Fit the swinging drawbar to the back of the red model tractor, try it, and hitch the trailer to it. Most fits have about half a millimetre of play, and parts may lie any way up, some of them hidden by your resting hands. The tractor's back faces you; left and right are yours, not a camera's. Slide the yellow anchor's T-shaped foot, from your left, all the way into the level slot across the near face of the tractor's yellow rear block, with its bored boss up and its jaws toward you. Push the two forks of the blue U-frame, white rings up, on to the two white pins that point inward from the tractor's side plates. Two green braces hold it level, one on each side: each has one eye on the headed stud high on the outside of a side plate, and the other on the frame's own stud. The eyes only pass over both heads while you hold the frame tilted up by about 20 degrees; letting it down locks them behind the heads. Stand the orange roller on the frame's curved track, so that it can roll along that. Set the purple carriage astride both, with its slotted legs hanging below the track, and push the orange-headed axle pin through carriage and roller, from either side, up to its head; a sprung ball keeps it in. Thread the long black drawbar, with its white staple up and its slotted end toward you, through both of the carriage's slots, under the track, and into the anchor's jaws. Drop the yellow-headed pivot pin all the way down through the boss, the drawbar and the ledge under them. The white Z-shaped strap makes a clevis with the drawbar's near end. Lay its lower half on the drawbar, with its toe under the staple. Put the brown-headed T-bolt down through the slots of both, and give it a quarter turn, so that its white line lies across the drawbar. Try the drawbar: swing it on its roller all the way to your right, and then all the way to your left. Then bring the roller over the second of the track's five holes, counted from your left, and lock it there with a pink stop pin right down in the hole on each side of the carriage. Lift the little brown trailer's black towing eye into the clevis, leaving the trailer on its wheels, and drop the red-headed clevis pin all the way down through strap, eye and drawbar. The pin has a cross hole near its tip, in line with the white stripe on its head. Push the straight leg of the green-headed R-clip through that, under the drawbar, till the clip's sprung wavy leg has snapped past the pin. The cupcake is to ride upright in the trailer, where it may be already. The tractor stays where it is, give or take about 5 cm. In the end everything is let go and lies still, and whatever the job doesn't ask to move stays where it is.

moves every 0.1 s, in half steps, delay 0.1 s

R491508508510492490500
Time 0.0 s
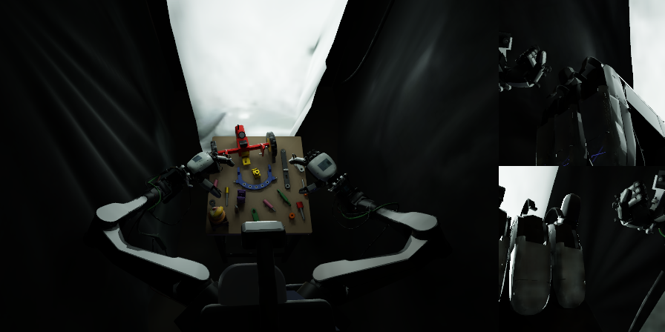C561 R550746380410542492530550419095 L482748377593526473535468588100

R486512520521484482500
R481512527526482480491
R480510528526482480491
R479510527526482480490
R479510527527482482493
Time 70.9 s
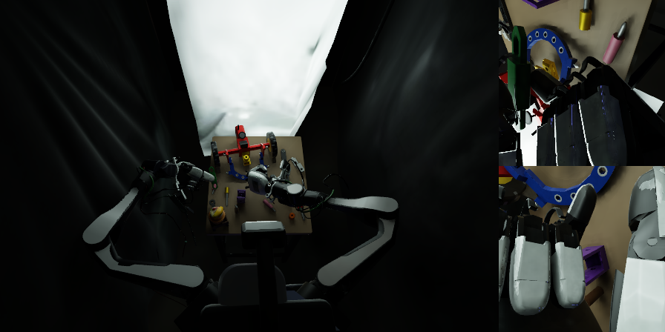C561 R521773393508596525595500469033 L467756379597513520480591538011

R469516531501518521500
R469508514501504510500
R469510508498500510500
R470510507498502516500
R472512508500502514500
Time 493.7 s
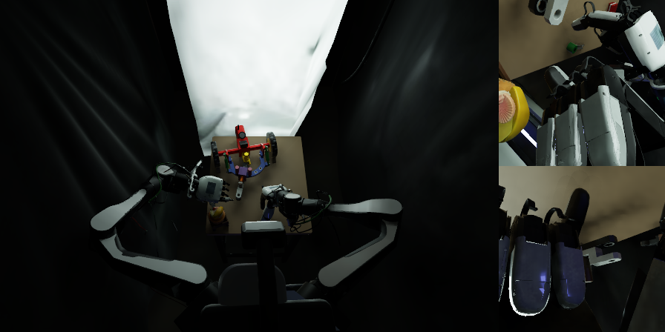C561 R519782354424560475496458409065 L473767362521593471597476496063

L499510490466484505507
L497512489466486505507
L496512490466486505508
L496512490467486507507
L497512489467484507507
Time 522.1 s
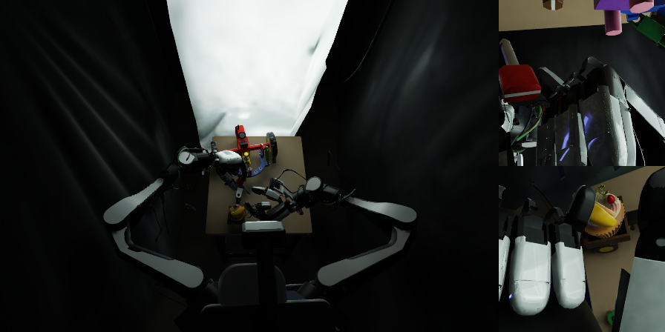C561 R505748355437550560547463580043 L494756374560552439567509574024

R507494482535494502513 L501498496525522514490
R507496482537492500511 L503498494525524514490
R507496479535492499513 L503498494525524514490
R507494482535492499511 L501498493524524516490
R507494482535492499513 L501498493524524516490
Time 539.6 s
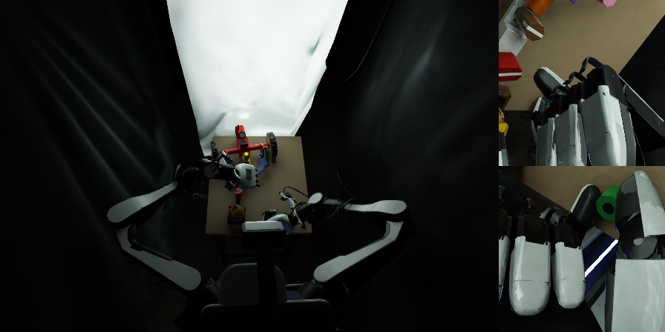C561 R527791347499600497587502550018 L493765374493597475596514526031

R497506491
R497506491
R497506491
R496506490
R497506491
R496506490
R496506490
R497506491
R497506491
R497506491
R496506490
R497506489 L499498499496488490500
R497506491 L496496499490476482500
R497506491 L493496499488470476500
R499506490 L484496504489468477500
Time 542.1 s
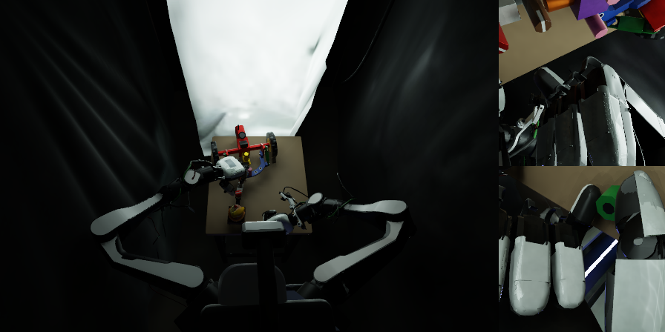C561 R527791347499600497587502550018 L492761373558574466557493582031

R497506491 L489496500485466487500
R496506490 L490496498485466487500
R497506491 L490496498483466489500
R497506491 L490496498483466489500
R497476489496498501490 L490496501483466489500
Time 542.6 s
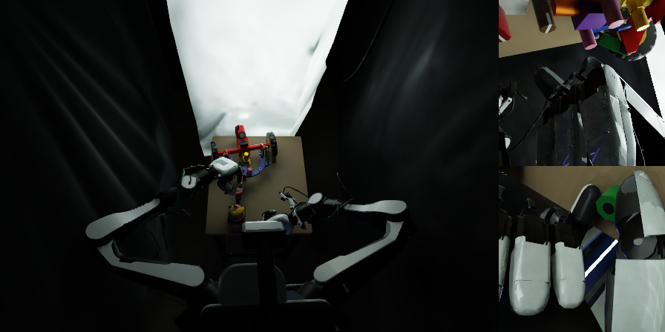C561 R527791347499600497587502550018 L491759373573563474533500594031

R494446486 L493492501483466489500
R496450493 L494494500489480494500
R494458517494508508490 L496494499487480493500
R493466530484516510490 L497492500482472487500
R487466538479520513490 L494492500480468488500
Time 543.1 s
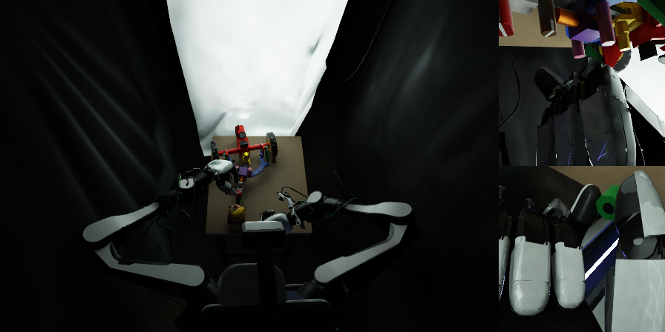C561 R524784345496599487588510547018 L490759373583553484512511599031

R484470538477520514490 L493494501479468490500
R481474535474520517490 L494492500479470490500
R481474535474518517490 L494492500477470488500
R483476537474518517490 L497492500477470488500
R481474535476518518490 L500492500477472488500
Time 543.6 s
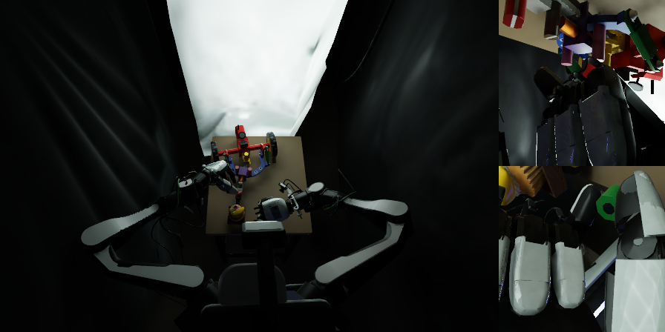C561 R519778352480592466591530527018 L489757373590543497489531594031

R483476534474518520490 L499492501475472488500
R484480532473516518490 L494492506475472488500
R484480532473516518490 L491492506473472490500
R484480532473514518490 L491492506473474490500
R483478531474514520490 L497492503472476488504
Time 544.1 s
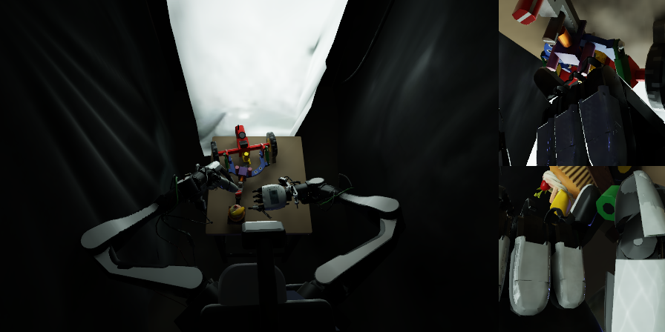C561 R513773358460576448587549504018 L488755373593535510472553580031

R481478532476514521490 L497492503472476488500
R481478532474514522490 L496492504469478488500
R483478531474512522490 L496492504469480488500
R483480531474512522490 L497494506482486493500
R483480531476512524490 L497498506494494500500
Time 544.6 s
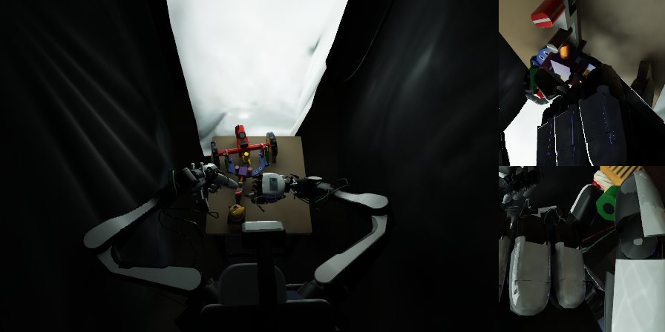C561 R508768364442553438576562481018 L487754373594529518466573560031

R481480532476512524490
R481480530477510525490
R480478531479510527490
R481478530479510527490
R490486521487506515490
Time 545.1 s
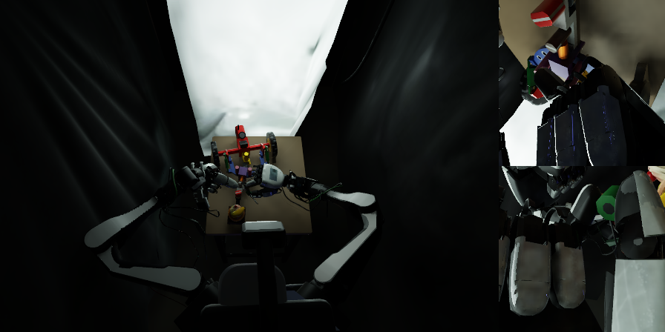C561 R502762371427523435559570459017 L487754373594530518465573559031

R491488517490506515490
R493484521489506517490
R493484521489506517490
R496490516496504510490
R498492513496504510490
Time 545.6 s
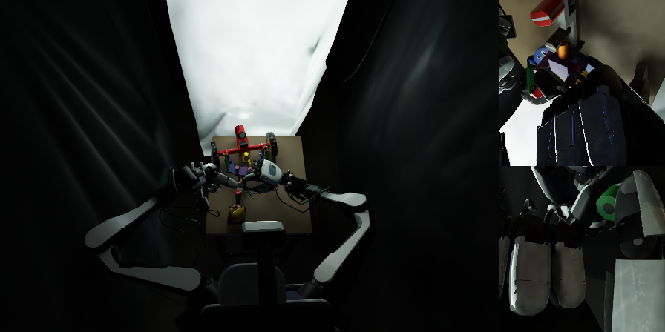C561 R499760373424509436550572451017 L487754373594530519465573559031

R500490514494504511490
R498488516494506511490
R497488517494506511490
R497488517496504513490
R501492513497504508490
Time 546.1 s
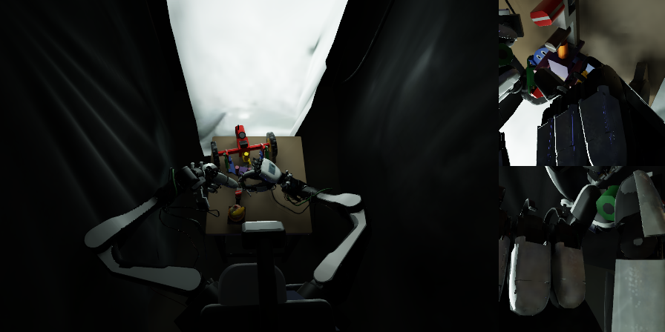C561 R497759375422498438542572445017 L487754373594530519465573559031

R503494509
R507494507
R508494509
R508494509
R508494509
R507494507
R504496504
R503498503
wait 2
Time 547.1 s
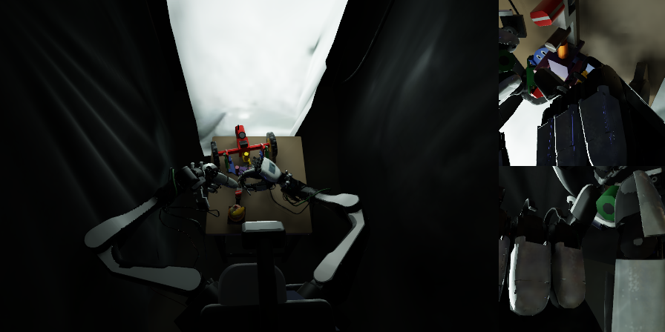C561 R497758376421496438540573444017 L487754373594530519465573559031

hold
L516508504490506493500
L528516509483510489500
L525514512487506490500
L524512510493502493500
L525510506496502496500
L525510503
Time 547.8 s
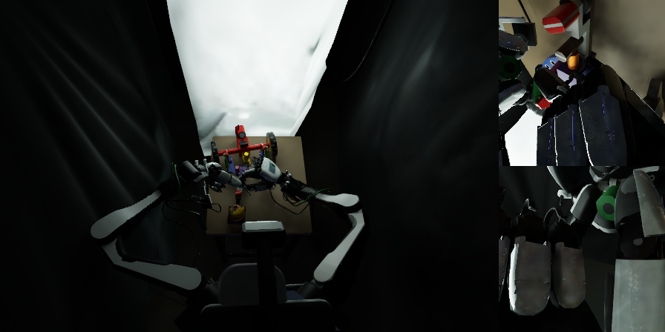C561 R497758376421496438540573444017 L492756375596525512473580554031

L523506500496502499500
L516504499
L513504502
L513506502
L516508502
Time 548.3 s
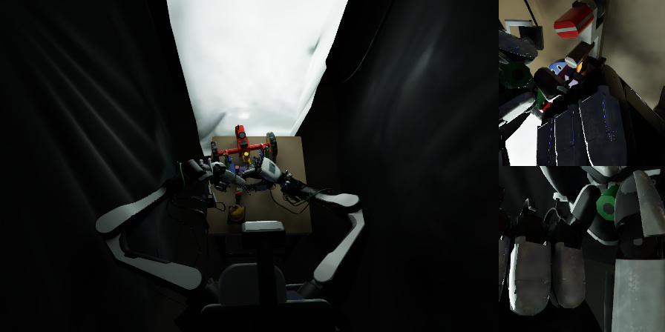C561 R497758376421496438540573444017 L496757375596524512474581553031

L514506500
L507504499
hold
L500502500501500501469
L500502500501500501469
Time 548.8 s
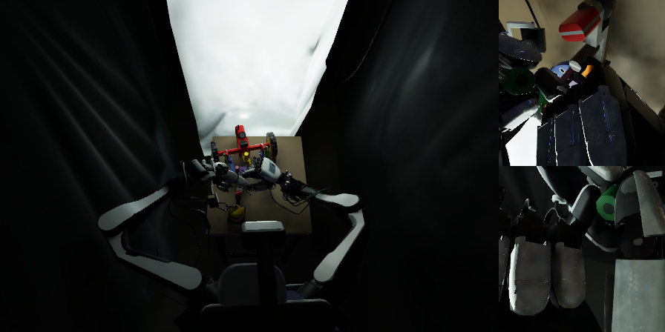C561 R497758376421496439540573444017 L498758376596524512474581553020

L500502497500502500481
L499502499500502500486
L499502499500500500486
L500502500500500500486
hold
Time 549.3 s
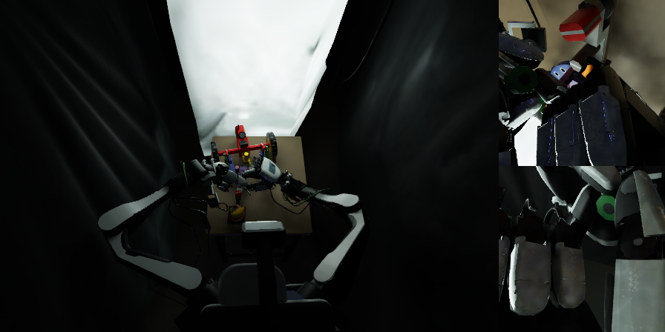C561 R497759376421497439540572444017 L498758375597523511474581553018

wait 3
R500498500501500501520
R500498500500500500520
R500498500500500500517
R500502500501500499510
R500504500501500499508
R500504500499500499506
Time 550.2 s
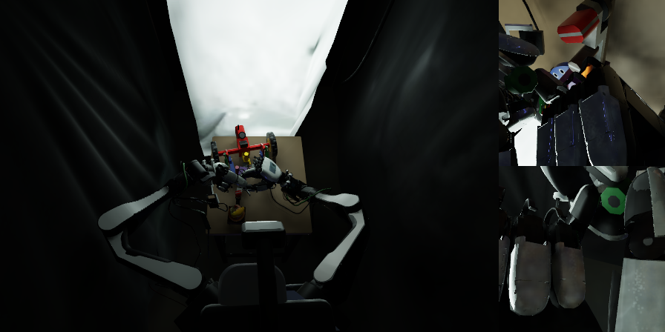C561 R498758376421496439539573444028 L497758375596524511474581553018

R499504499499500499505
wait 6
R522502517
R544502533
R555506547510504493507
R553508549517506486507
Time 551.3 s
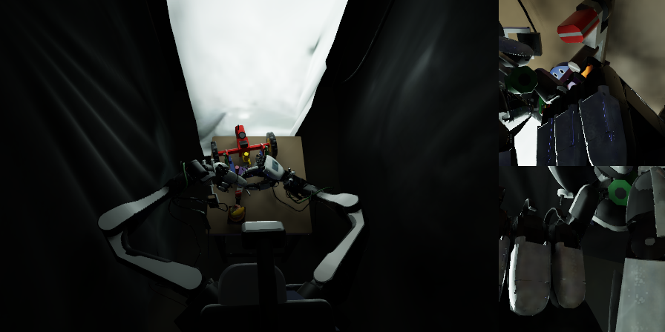C561 R503758380421497438541573445030 L498758375596524511474581553018

R543516541520508478511
R538520539521510473510
R535520536523510472513 L503504500507510510490
R536518534524508473511 L506510500515520519490
R536516531524506473513 L513510502518526521490
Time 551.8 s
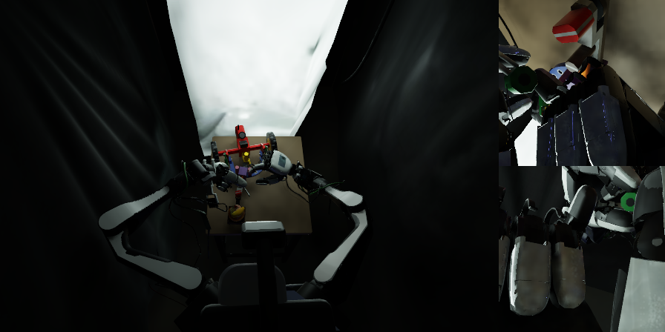C561 R511764388421525444554572456039 L497760376595530507472576558018

R536516531524506473511 L517510500517528523490
R536516531524506473513 L520510500517528523490
R535516533524506473511 L520512500517526523490
R535516533524506473514 L521512496517528523490
R535516533526506475511 L523512492517530523490
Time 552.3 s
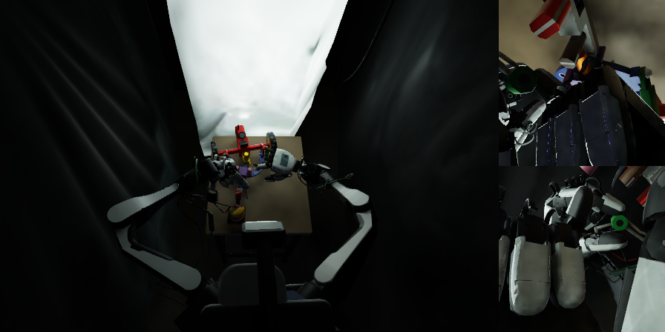C561 R519770394429554455569566469050 L499763376586550492473560575018

R535516530526504475514 L524512493515528521490
R534516529524504473511 L523512495515528521490
R532516530524502473514 L518514496515528524490
R534516531526502475511 L518516496515528524490
R521508519514502486509 L520516495515528524490
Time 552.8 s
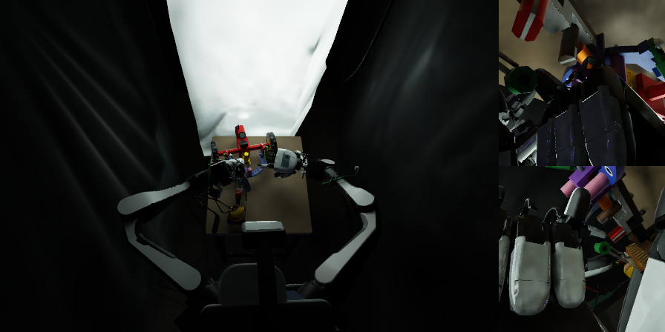C561 R526775401443577471582554482062 L502766376571568482481544588018

R508502509504502496507 L521516493515528524490
R503496503500500500505 L521516493515526524490
R501496501500500500505 L520516495515526524490
R500496503 L520516495515528524490
L520516492515528524490
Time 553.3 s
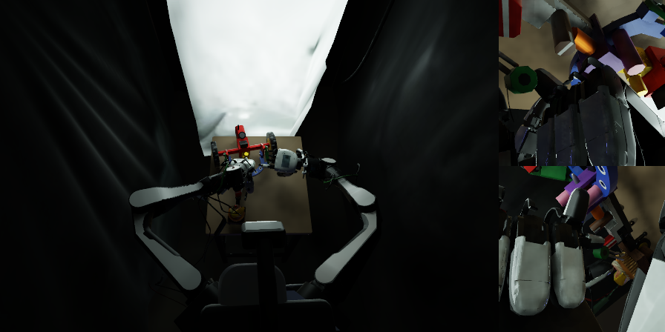C561 R527775402444578473583553482064 L504769377550584480493527596018

L520516492514528526490
L520518492514526526490
L521516493515526524490
L518518493515526524490
L520518492514526526490
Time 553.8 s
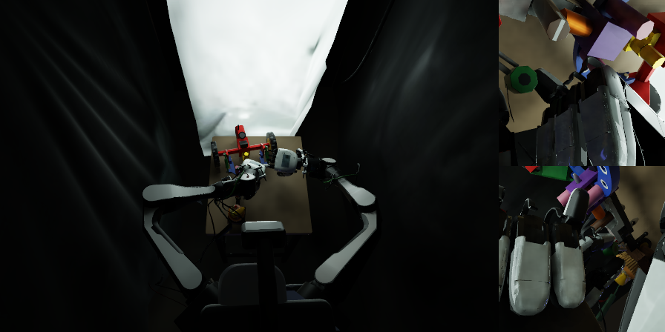C561 R527775402444578473583553482064 L507773377527595484510514599018

L520518492514526526490
L520518495514526526490
L517518497515524527490
L514520497515522527490
L517520495517522526490
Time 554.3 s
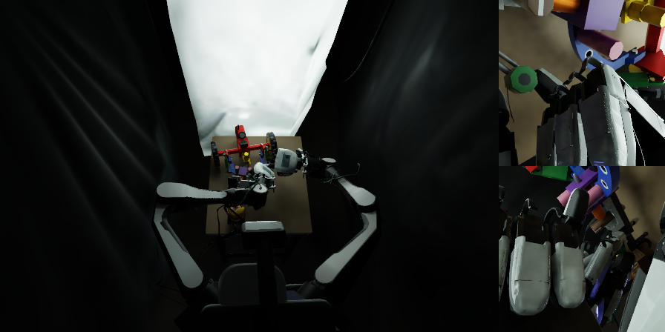C561 R527775402444578473583553482064 L510776378501600495528504596018

L517520492517522526490
L517520492515522527490
L517520492515522527490
L518520493515522527490
L514524492517518526490
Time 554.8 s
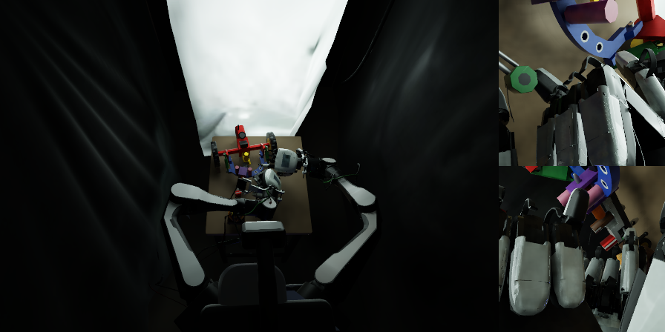C561 R527775402444578473583553482064 L512779378478597513545498589018

L513526490515516524490
L504528490507510516490
L500528492501504504490
L496520496
L492516497
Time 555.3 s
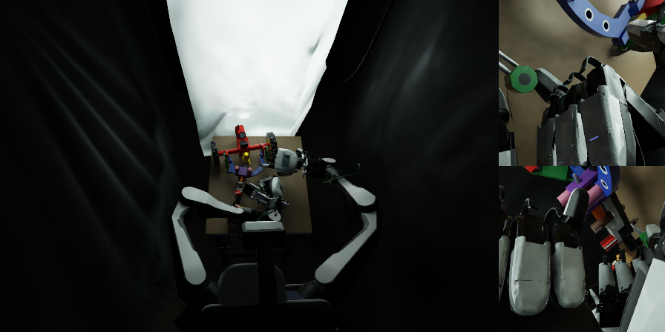C561 R527775402444578473583553482065 L514785377470593521552497586018

L490516498
L492516500500500503490
L492514500
L494508500
L497504500
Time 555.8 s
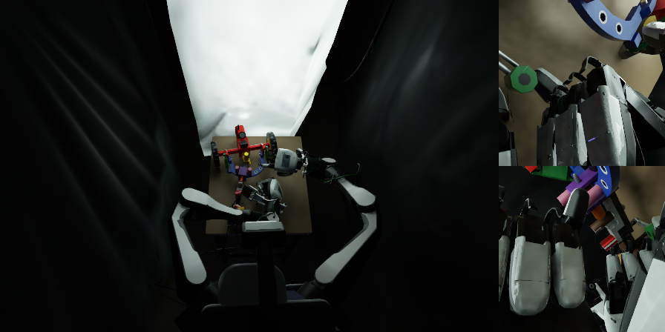C561 R527775402444578473583553482065 L512787377469593521551498586018

hold
hold
L496502499503500506490
L492504497506498511490
L489506494506496514490
L493508493503498514490
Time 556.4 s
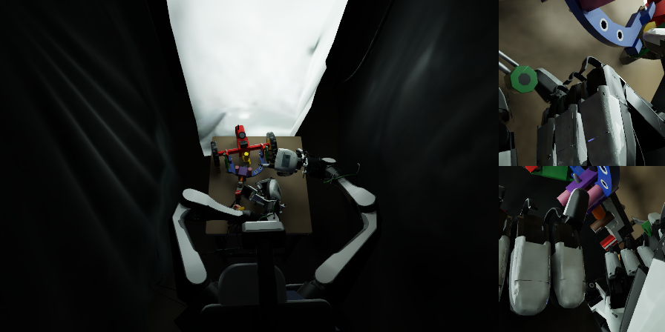C561 R527775402444578473583553482065 L510788377462589524550499586018

L494508494504498513490
L494506494504496513490
L496506496503498509490
L501504496
hold
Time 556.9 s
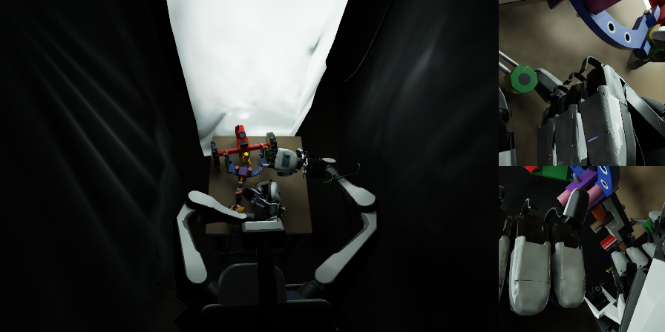C561 R527775402444578473583553482065 L509789376456586525549500587018

hold
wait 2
L493498499
L487498496
L484498496
L484500496500498500490
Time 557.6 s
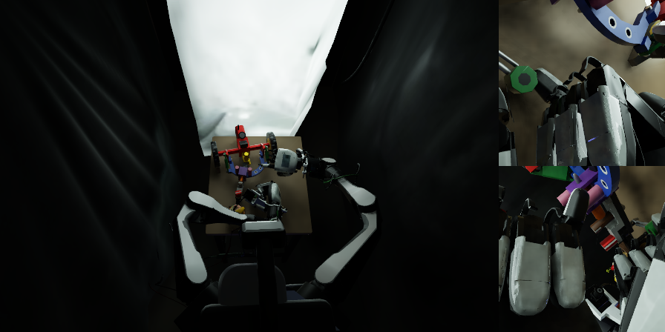C561 R527775402444578473583553482065 L509789375456586525550500587018

L483500500
L484498498
L487498498
L492500500
L494500500
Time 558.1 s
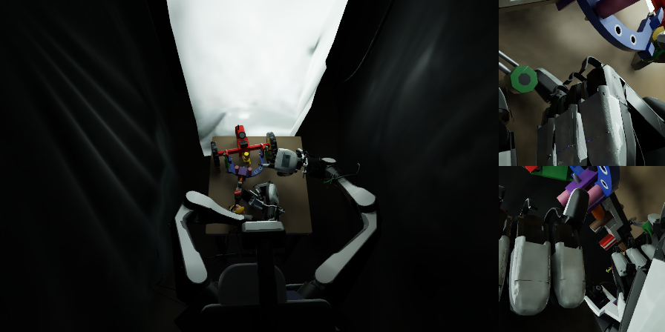C561 R527775402444578473583553482065 L507789374456586525549500587018

L497500500
L497500500
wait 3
L503498503
L510498504499500499490
L511498503
L510498504
L508498506
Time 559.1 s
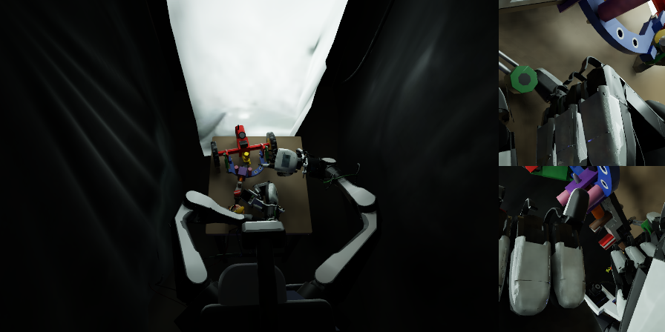C561 R527775402444578473583553482065 L506789375455586524548501588018

L506496509
L503494511
L503494509
L506496506
L504498504
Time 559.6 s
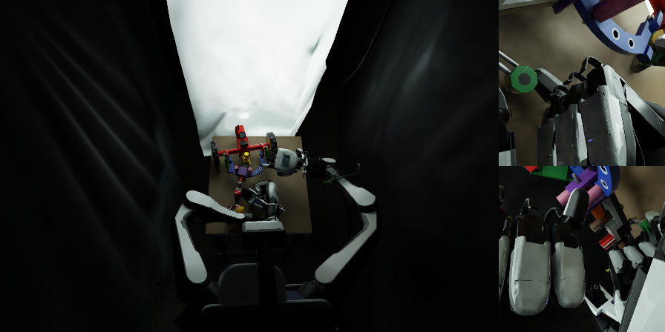C561 R527775402444578473583553482065 L507788376455586524548501587018

L504498501
L504498501
L504498501
L504500501
hold
hold
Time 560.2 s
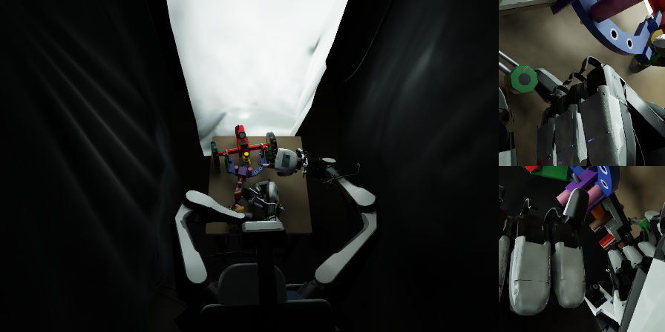C561 R527775402444578473583553482065 L507788376456586524549501587018

hold
L497500497
L493500496
L492500494
L490500496
L489502497
L487502496
L490502496
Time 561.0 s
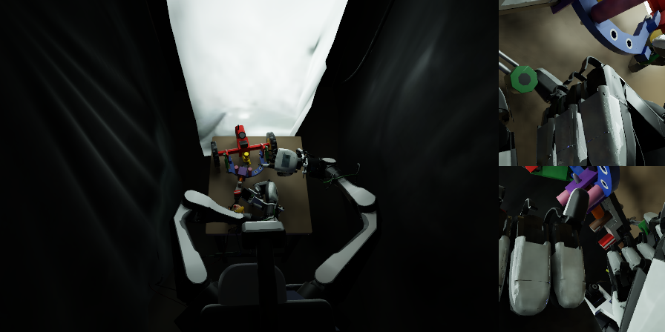C561 R527775402444578473583553482065 L506788376457587525550500587018

L492502497
L493502499
L494500500
L496500499
L496500499
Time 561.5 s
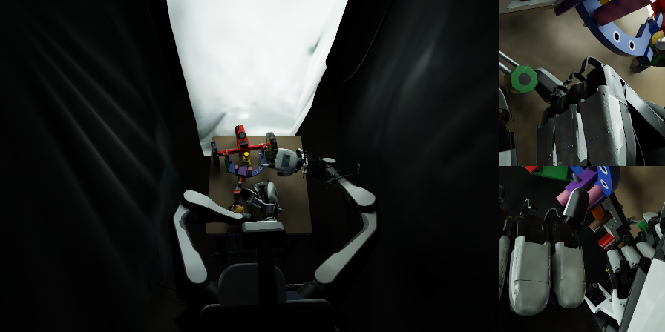C561 R527775402444578473583553482065 L506788375457587524549500587018

hold
hold
hold
hold
hold
